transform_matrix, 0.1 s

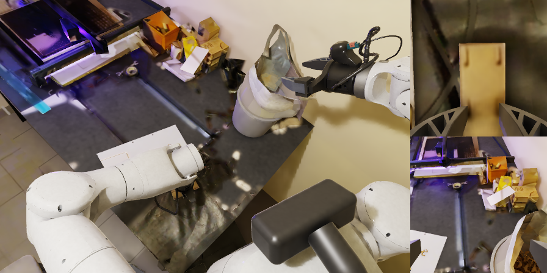R 361 -309 462, 78 23 -58, 27 -96 -1, 89. L 318 -28 14, 1 -13 -99, -100 -6 0, 34. Camera 68 182 940, 38 -35 -86, -43 -89 17
right matrix: 0.563 0.275 0.780 0.361 0.155 -0.961 0.227 -0.309 0.812 -0.006 -0.584 0.462; gripper: 0.089
left matrix: 0.062 -0.998 0.009 0.318 -0.989 -0.063 -0.134 -0.028 0.135 0.000 -0.991 0.014; gripper: 0.034

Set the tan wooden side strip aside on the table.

left matrix: 0.062 -0.998 0.009 0.318 -0.989 -0.063 -0.133 -0.028 0.133 -0.001 -0.991 0.014; gripper: 0.031
